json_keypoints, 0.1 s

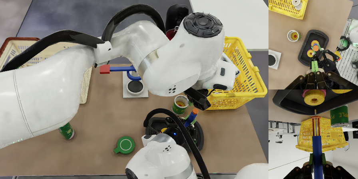R 322 -236 168, 67 -66 -34, 70 71 1, 22. L 321 -208 311, 11 -22 -97, -89 -45 0, 0. Camera -10 -4 864, 57 -2 -82, -2 -100 2
{"right": {"points": [241.2, -157.0, 209.0, 306.9, -250.9, 167.7, 336.6, -220.7, 167.9]}, "left": {"points": [308.0, -182.0, 426.9, 312.1, -213.0, 310.6, 329.9, -204.0, 310.6]}}

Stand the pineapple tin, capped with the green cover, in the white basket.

{"right": {"points": [243.2, -159.9, 210.9, 315.1, -245.4, 166.0, 329.3, -231.3, 166.1]}, "left": {"points": [300.5, -120.8, 430.3, 304.8, -152.6, 314.2, 323.0, -143.4, 314.2]}}
